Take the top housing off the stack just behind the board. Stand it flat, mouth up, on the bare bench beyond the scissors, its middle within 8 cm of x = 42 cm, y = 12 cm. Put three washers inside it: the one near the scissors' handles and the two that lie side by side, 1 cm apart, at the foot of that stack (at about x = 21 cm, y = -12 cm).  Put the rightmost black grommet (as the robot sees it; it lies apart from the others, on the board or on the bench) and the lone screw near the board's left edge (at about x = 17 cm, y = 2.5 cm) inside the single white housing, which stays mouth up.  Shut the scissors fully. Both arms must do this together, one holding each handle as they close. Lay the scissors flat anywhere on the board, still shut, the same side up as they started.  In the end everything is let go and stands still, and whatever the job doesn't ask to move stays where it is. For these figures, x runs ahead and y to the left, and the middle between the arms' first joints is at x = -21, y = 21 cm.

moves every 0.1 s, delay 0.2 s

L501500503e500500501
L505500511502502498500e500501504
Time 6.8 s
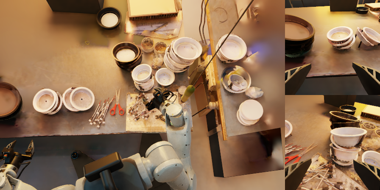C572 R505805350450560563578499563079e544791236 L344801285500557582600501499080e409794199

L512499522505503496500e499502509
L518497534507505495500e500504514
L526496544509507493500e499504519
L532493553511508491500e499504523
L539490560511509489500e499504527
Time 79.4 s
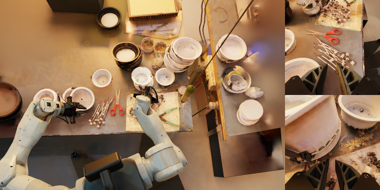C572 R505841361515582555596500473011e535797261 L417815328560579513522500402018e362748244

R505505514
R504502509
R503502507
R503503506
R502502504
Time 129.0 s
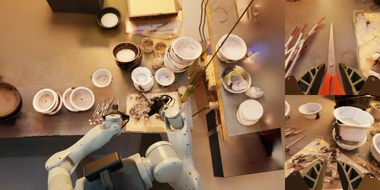C572 R507823345452568555576500565018e550787233 L459846333500588547600500501027e400785253

L500501499500500500486
L500501499500500500486
L500501499500500500486
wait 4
L501495497499501500490
L501490495499502500490
L501488498
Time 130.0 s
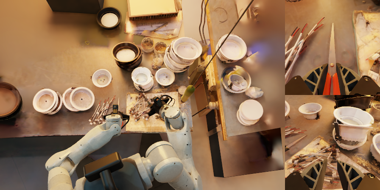C572 R507823345452568555576500565018e550787233 L459846332500588547600500501015e400785253

L501485500501501500490
L501483500501502500490
L501486501
L500492503
L500495504
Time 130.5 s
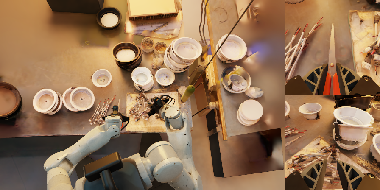C572 R507823345452568555576500565018e550787233 L459842329501589546600500497015e398784252

L500496504
L500496504
L500496503
L500497502
L500498502
hold
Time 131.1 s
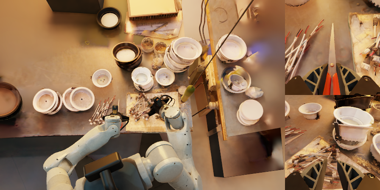C572 R507823345452568555576500565018e550787233 L459841330501589546600500497015e398784252

hold
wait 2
L505497497500507500490
L510495494500513500490
L507496494500510500490
L507496494500511500490
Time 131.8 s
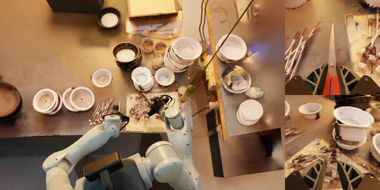C572 R507823345452568555576500565018e550787233 L461839330505588546600500490015e397783253

L510496493500515500490
L507496495501511501490e488486509
L506496494501511501490e487484512
L509495493500515501490
L505497495500511501490
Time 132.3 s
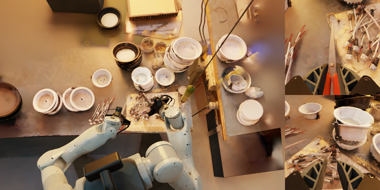C572 R507823345452568555576500565018e550787233 L466837327515588545595499469015e392779255

L506497496501511500490
L509498493500514500490e489477516
L506498495500510501490e490476518
L504497497501511502490
L510498492500515501490
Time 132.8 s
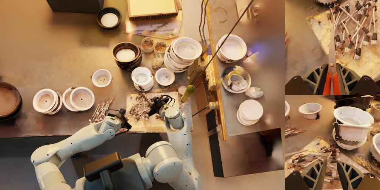C572 R507823345452568555576500565018e550787233 L470835323525588540586499448015e387771260

L506499495500511501490e496479514
L507500496500511500490e496475517
L509499495501515501490
L505500497501510501490
L506502496500511501490
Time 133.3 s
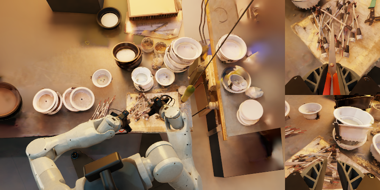C572 R507823345452568555576500565018e550787233 L475834320534588533571499430015e385761267

L509502493500515501490e504474517
L505501496500510501490e504475516
L504502498501511502490
L509504495500515501490
L507502497500510500490
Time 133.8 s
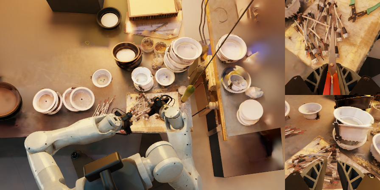C572 R507823345452568555576500565018e550787233 L480834318540588525554499416015e386752273

L505503498501510501490
L509505494500514501490e512482513
L507504496500510500490e510484511
L505504499501511501490
L508505495500514501490
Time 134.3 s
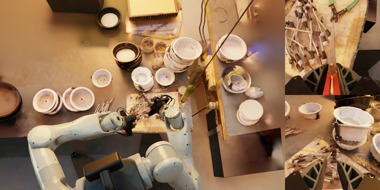C572 R507823345452568555576500565018e550787233 L485835315545588515534499406015e391745278

L506503497501510501490
L505503498501509501490
L507504496500512500490
L508504496500512500490
L502503499500506501490
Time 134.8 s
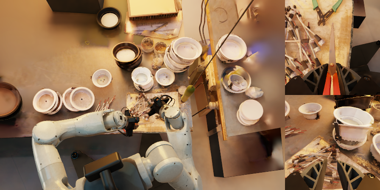C572 R507823345452568555576500565018e550787233 L490836313547588506513500401015e396741282

L502504499500505501490
L504505498500506500490
L505505498500507500490
L504505498500506500490
L502504499501504500490
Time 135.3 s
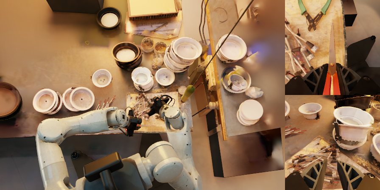C572 R507823345452568555576500565018e550787233 L493838311547588499499500400015e401739285

L500505499
L500506499500502501490
L500507499
L501506499
L500506499
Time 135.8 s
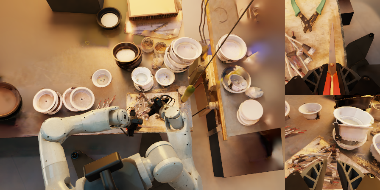C572 R507823345452568555576500565018e550787233 L494840311547588497494500400015e403739286

L501506498
L500506498
L500506499
L500506500
L500506499
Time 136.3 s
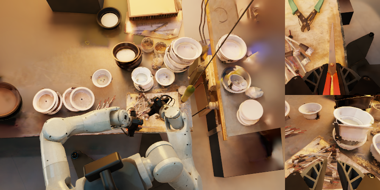C572 R507823345452568555576500565018e550787233 L494842311547588497493500400015e404741286

L500506499
L500506499
L500505499
L499503499
L499502499
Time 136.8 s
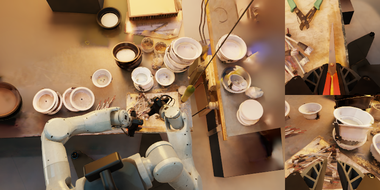C572 R507823345452568555576500565018e550787233 L494844311547588497493500400015e405742286

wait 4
L500501499500501500514
L500501499500501500514
L499501499499500500511
hold
hold
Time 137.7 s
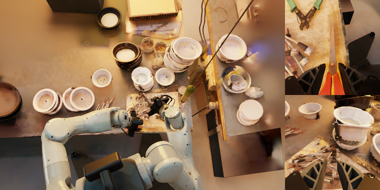C572 R507823345452568555576500565018e550787233 L494844311547588497493501400026e405742286

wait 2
L499495499
L498489499
L499484502
L500485504
L499486504
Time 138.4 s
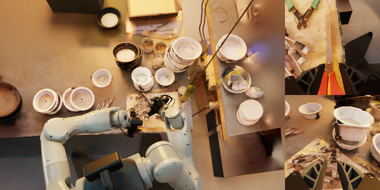C572 R507823345452568555576500565018e550787233 L493843310546589496492499400027e404741286

L496485504
L495483505
L495483504
L495483504
L495484504
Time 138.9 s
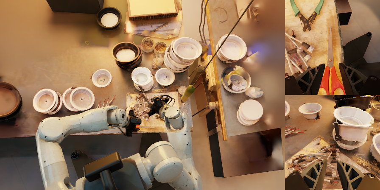C572 R507823345452568555576500565018e550787233 L491836310546589496493499400027e401736285

L495484504
L495484504
L496484504
L498489504
L501494503
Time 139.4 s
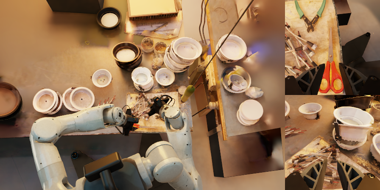C572 R507823345452568555576500565018e550787233 L488830310546589495493499400027e397732284

L502496502
L502497503
L502497503
L501497503
L501497502
L501498502
hold
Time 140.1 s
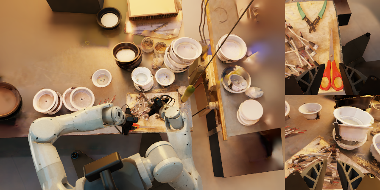C572 R507823345452568555576500565018e550787233 L487828311546588496493499400027e397731284

hold
hold
hold
hold
hold
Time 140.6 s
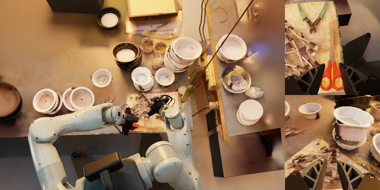C572 R507823345452568555576500565018e550787233 L488828311547588496493500400027e397730284

hold
hold
hold
hold
hold
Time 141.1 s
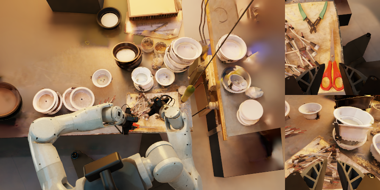C572 R507823345452568555576500565018e550787233 L488828311547588496493500400027e397730284

hold
hold
hold
hold
hold
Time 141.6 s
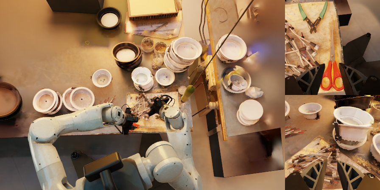C572 R507823345452568555576500565018e550787233 L488828311547588496493500400027e397730284

done
